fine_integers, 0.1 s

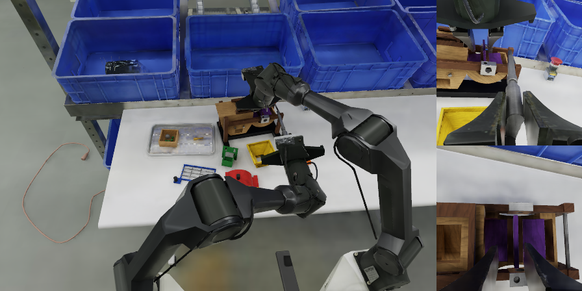R 483 -76 143, 49 -8 -87, 12 -98 15, 22. L 320 -119 166, 97 -11 -22, -6 -98 21, 15. Camera -137 126 733, 62 -7 -78, -11 -99 0
48320,-7611,14344,29185,2281,7477,2244,31954,-11901,16649,23006,1155,18236,1486

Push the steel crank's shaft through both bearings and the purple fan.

48381,-7824,14991,29170,2152,7724,2206,32509,-10893,13712,23824,1028,17929,0
